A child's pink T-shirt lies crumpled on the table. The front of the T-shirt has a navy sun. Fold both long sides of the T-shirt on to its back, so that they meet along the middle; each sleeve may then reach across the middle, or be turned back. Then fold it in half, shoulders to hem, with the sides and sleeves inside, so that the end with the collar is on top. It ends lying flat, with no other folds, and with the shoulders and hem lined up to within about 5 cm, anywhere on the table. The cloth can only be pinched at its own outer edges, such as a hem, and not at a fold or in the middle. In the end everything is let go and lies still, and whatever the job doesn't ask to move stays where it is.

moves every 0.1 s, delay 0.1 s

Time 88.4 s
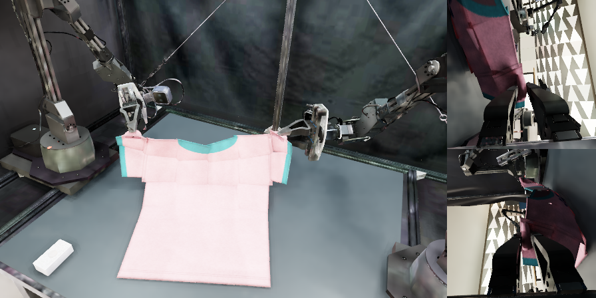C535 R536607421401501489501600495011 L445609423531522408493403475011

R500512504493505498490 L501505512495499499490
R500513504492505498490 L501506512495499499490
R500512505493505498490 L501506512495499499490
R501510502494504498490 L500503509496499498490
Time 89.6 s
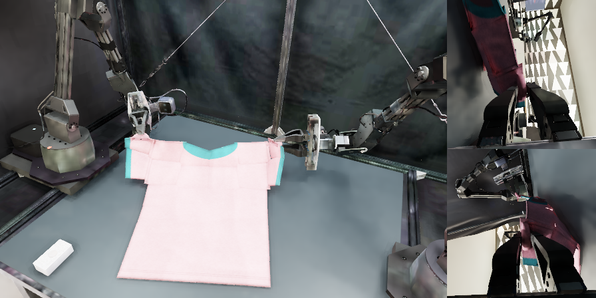C535 R536618431401507508505597476011 L447618435536510407498401488011

R500505499496501499490 L500500505497500498490
R499506499495501499490 L500500505497500498490
R499505499496500499490 L500499505497500498490
R499504500496500499490 L500499505
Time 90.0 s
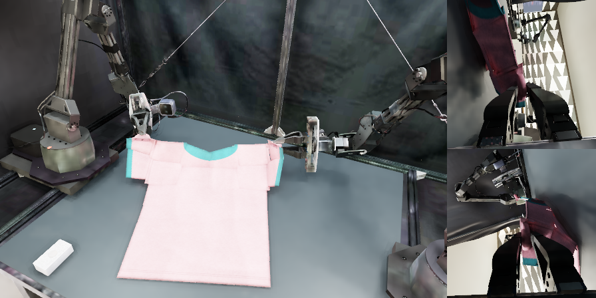C535 R536621432401509511505596471011 L447620437536508407499400491011

R499502501 L500499504498500498490
R499502500498500500490 L499498504
R499502499498500500490 L499497503498500498490
R499501499497500499490 L499497503
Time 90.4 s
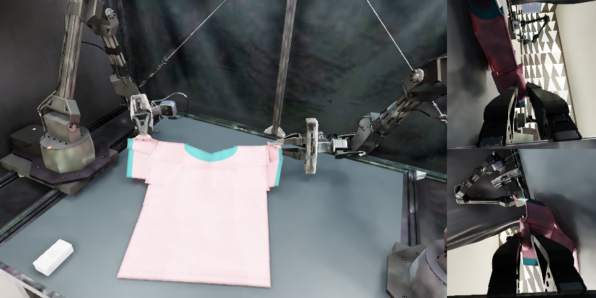C535 R536623433401510512505595468011 L447622439536507407499400493011

R499501499 L500497503498500498490
R499500499 L500498502
R499501499498500500490 L500499502
R499500499 L500501502498499500490
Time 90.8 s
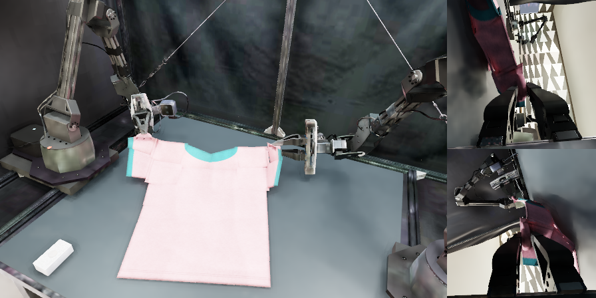C535 R536624434401510513506594466011 L447621440536505407498400494011

R498499499 L500502502
R499500499499500499490 L500502503
R500500500500500500490 L500500500500500500490
R500500500 L500500500
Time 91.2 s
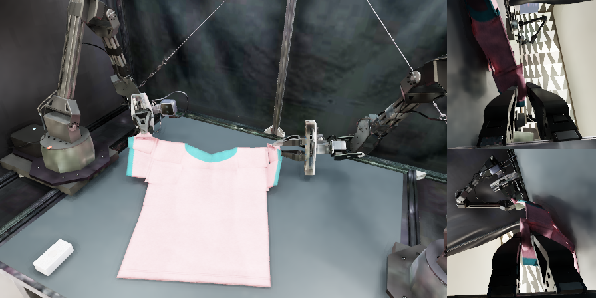C535 R536625435402511514505593465011 L447621441537505407497400494011

L500500499
R499497498 L500499498
R500496497 L500498498
R500496497 L500497498
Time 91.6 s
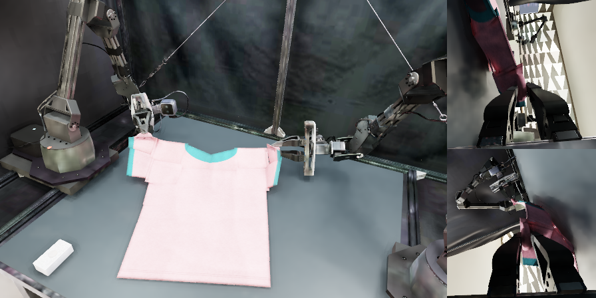C535 R536626435402510514505593464011 L447621441537505407497400493011

R499496496 L499496497
R500496497 L500494498
R499496497 L499493498
R499497498 L499494497
R499497498 L499494497
R501497499 L499494497
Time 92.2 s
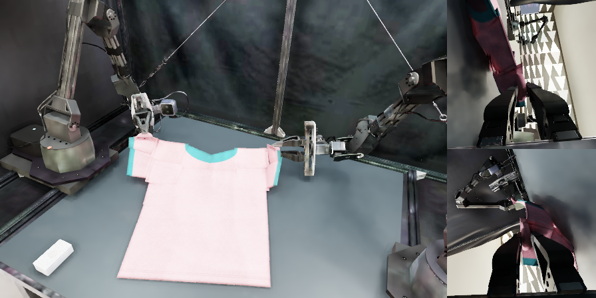C535 R536626435401510513505593465011 L448622441537505407498400493011

R500497499500500497527 L499494497505500502527
R500498499499501494527 L499493497511500504527
R505501496498501487521 L498493503516501505521
R511502494497500481500 L496494508519501506500
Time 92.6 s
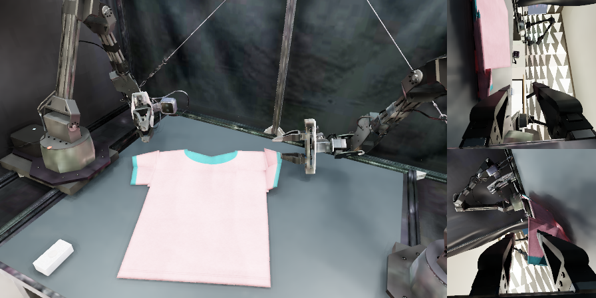C535 R537625435402515514510593465035 L448622442537515408503401485035

R514500493497500483500 L496493510516501504500
R515498493498500487500 L498492510513501502500
R515498493498500490500 L498491510510501501500
R514498494498500492500 L499491509509501500500
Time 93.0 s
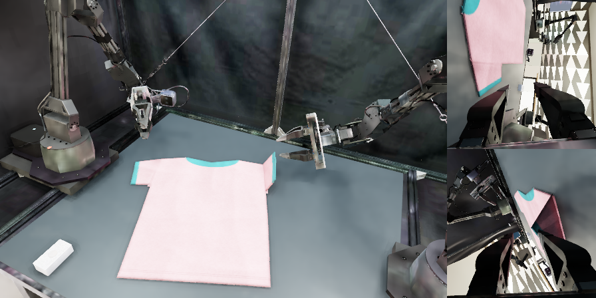C535 R541624433406533513526589463037 L446622445534533412510406469038

R512498494498501493500 L499492508507501500500
R511499495499501493500 L499492508507500500500
R508500496499501495500 L499493506506500499500
R512488495498501489500 L500483506511500501500
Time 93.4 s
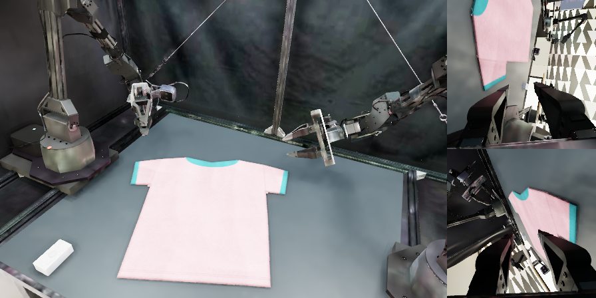C535 R545622431409540513533586462037 L446621448533540415512408462038

R517476493496501483500 L500473506517501504500
R513480495499500486500 L500476504514501502500
R507492499501500493500 L501485500508502499500
R501499503 L501493498503502499500
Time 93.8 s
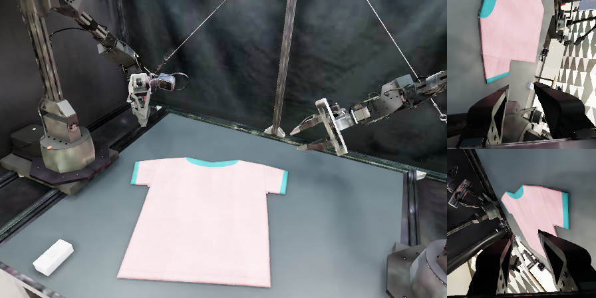C535 R549616429416553512545580459037 L445616451532553421518415450038

R500500503 L502494498
R499501504 L502494498501502498500
R499501503 L502494498501502498500
R499500503 L502495498
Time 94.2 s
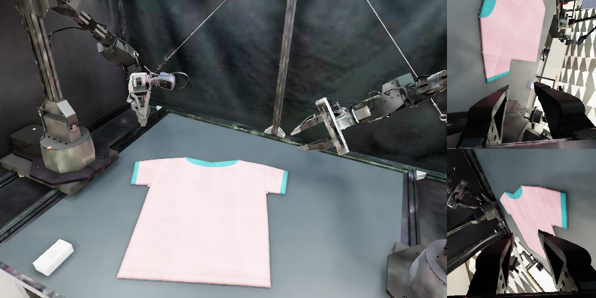C535 R550616429417554512546579459037 L445615450531554422518416449038

R499501502 L502496498
L501497499
hold
R499502499
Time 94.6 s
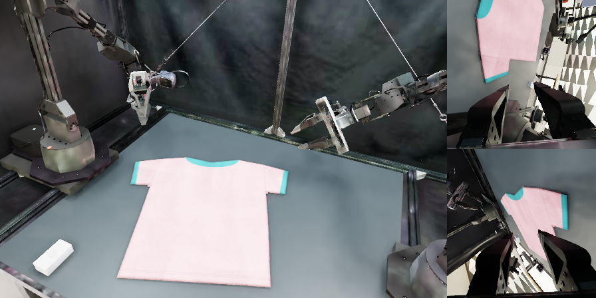C535 R550615430417554512546579460037 L445614450530554422516416448038

hold
R495498497499500500495 L499502498501501499500
R491495494499500500495 L499504495502503498500
R488492492 L499506494502504497500
R487489491 L498507492501504498500
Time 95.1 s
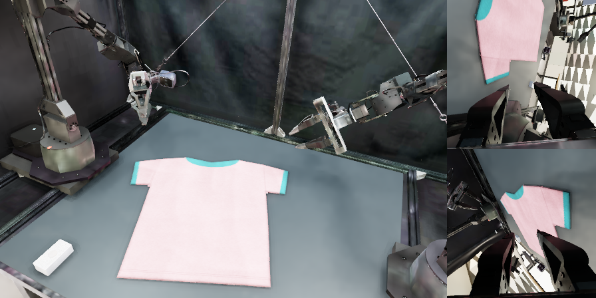C535 R548615429417554512546579459034 L446614450530555422513417446038

R488488491 L496508491501504498500
R489490489 L496508490501505499500
R492492491 L496507492501504499500
R491494490501500499500 L496505492501504499500
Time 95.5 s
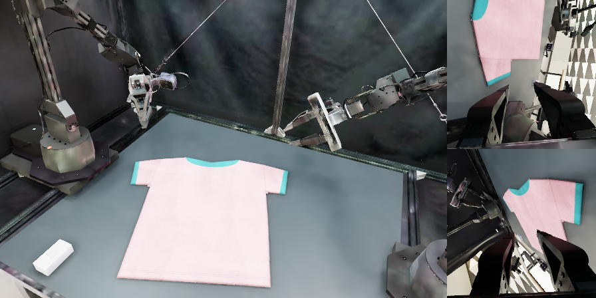C535 R543611427417554512546579459033 L446616448528556422508417444038

R490497489501500498500 L496505494502505498500
R487497487501499497500 L497505494502506498500
R487497487501499497500 L496505493502507498500
R488498488501499497500 L496505494502506498500
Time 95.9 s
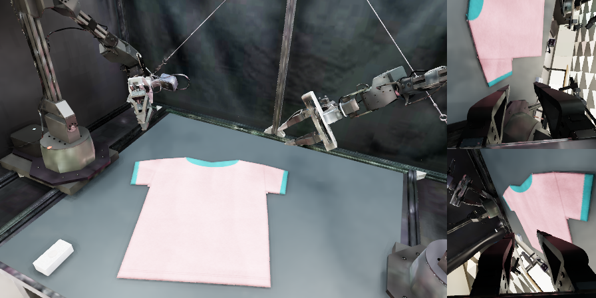C535 R539610424418556512547579460033 L445617446525557422502419441038

R488498488501499497500 L496505494502506498500
R491499490 L496505495501505499500
R492500490501500497500 L496505495501505499500
R491502490502500496500 L496505494502505498500
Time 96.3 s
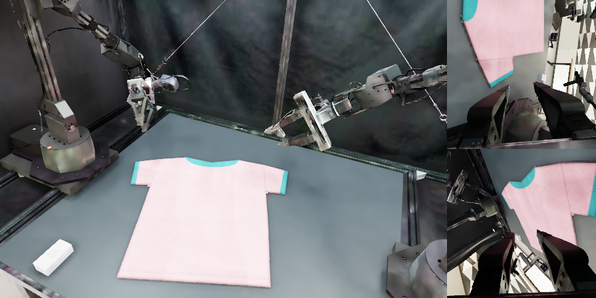C535 R534609422419558512550578462033 L445618445522558422495421439038

R488504488502499496500 L497505494502506498500
R488504488502499496500 L497505494502506498500
R488504488502499496500 L496505494502506498500
R489504488502499495500 L496505495502506497500
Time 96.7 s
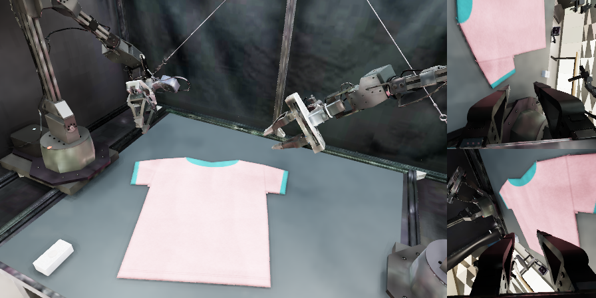C535 R529610419422561513553577464033 L445619444519560422488423437038

R492504490501500496500 L496504495501505498500
R493505490502500496500 L496505495502505499500
R492505490502500496500 L496505494502506498500
R490506488502499496500 L496505494502506498500
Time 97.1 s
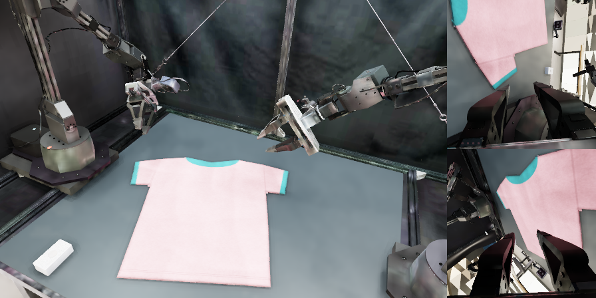C535 R525611416424564515556575465033 L445620444517562423482425436038

R489506488502499496500 L496505494502506498500
R489506489502499495500 L495505494502506498500
R489506489502499495500 L495505494502506498500
R492504491502499496500 L496504495501505499500
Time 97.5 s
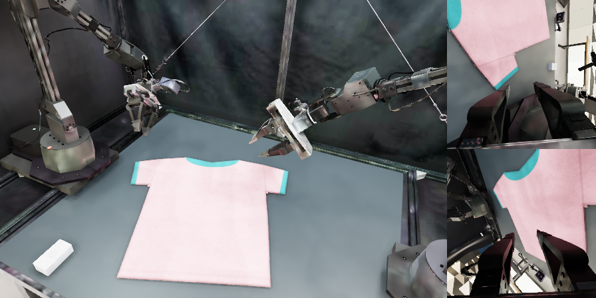C535 R520612413427567515560573467033 L445620443514564424474428435038

R492504493502499497500 L496504495501505499500
R491504493502499496500 L496505495502505498500
R490506492503499496500 L496506494502506498500
R487506492503499495500 L496505494502506498500
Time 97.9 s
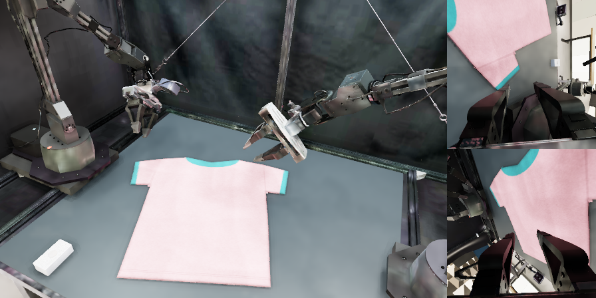C535 R517613410429569515563571469033 L444621442511565425468431435038

R487506493503499495500 L495505494502506498500
R487507492503499495500 L496505495502506498500
R491506495503499496500 L496504495502505499500
R491506496502499496500 L495505495502505499500
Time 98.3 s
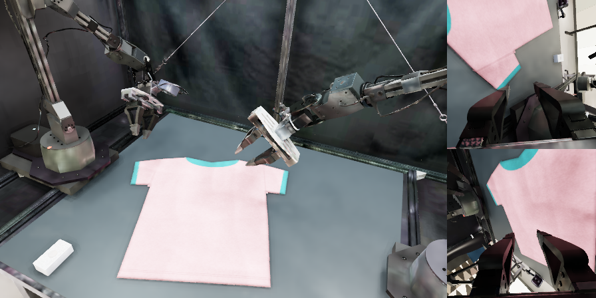C535 R512615406432572517566569471033 L444622441509567426461434435038

R490506496502499496500 L495505495501506498500
R488506494503499496500 L495505495502506498500
R487507493503499495500 L496505495502506498500
R486507493503498495500 L495506494502506498500
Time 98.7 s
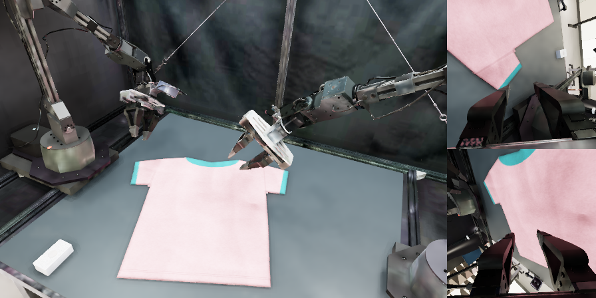C535 R508616404435574518569567472033 L444623440507569428455438436038

R487507494504498495500 L496506494502506498500
R491505497504499496500 L496505495502505499500
R490505496503499497500 L495505495502505499500
R489505495503499496500 L495505495502505499500
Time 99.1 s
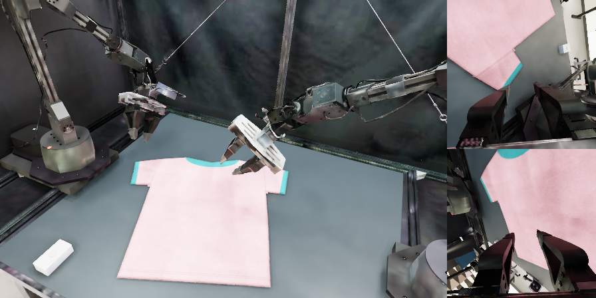C535 R503617401438576519572564474033 L444624439504571430448441438038

R488506494503499496500 L495505495501506499500
R487505494504498496500 L495505495502506498500
R486506494504498495500 L495506494502506498500
R487506495504498495500 L495506494502506498500
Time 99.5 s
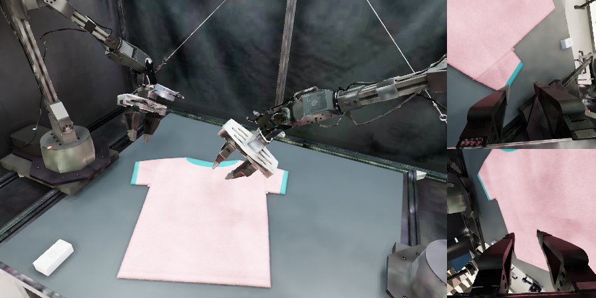C535 R499619398441578520574562475033 L444624438502573432442445440038

R490505496504498496500 L495505495501505499500
R490505496503498497500 L495505496501505500500
R489505495503498496500 L496505496502505499500
R487505494503498496500 L495506495502506498500
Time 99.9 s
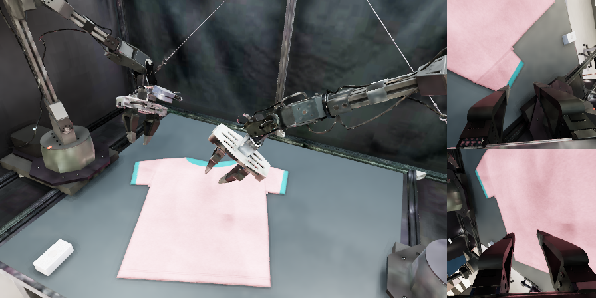C535 R495620396444580521577559477033 L443625437501575433437448442038

R486505493503498495500 L495506495502506498500
R486506493504498495500 L495506495503506499500
R486505493504498496500 L495506495503506499500
R490504495503498497500 L495505496502505499500
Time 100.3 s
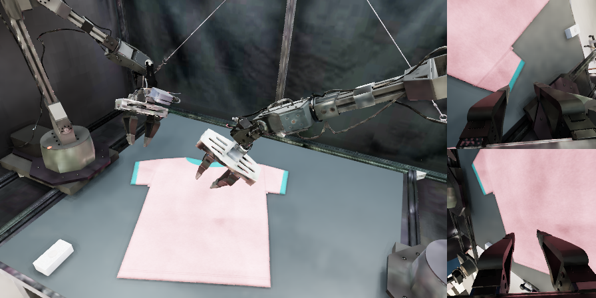C535 R490622393448582522580556479033 L443626436499577436431453445038

R490503496503498497500 L494505495501505499500
R489505496503499496500 L495505496501505499500
R487504494503498496500 L495506495502506499500
R486504493504498496500 L495506495502506498500
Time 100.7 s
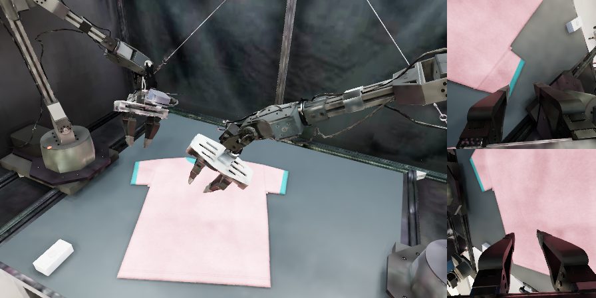C535 R486623391451584523582553481033 L443627435498579438426457448038

R486504494504498496500 L495506495502506498500
R487504494504498496500 L494506495503506499500
R490503496503498496500 L495506496502504500500
R489503496503499496500 L495506496502505499500
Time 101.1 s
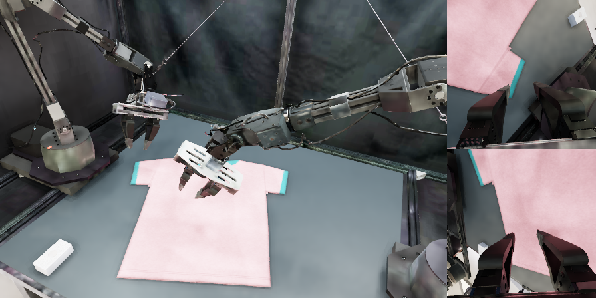C535 R481625387455586525585550483033 L443628434497581441421461452038

R488504496503499496500 L495506496502505499500
R487503495503499496500 L494506496502506499500
R486504493503498496500 L494506496502506499500
R486503493503498496500 L494506496502506499500
